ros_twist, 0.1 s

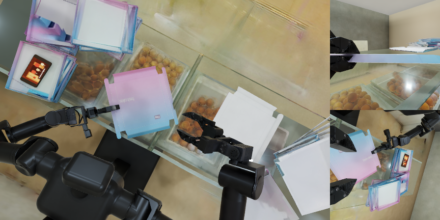R 387 -217 451, 1 78 -63, 96 16 21, 59. L 303 116 58, 66 -74 -16, -11 12 -99, 3. Camera 363 -149 1325, 4 2 -100, 47 -88 0

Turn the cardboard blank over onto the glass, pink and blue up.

right_twist: {linear: {x: 0.000, y: 0.000, z: 0.000}, angular: {x: 0.00, y: 0.00, z: 0.00}}
right_gripper: {position: 0.059}
left_twist: {linear: {x: 0.000, y: 0.000, z: -0.024}, angular: {x: 0.00, y: 0.00, z: 0.00}}
left_gripper: {position: 0.000}
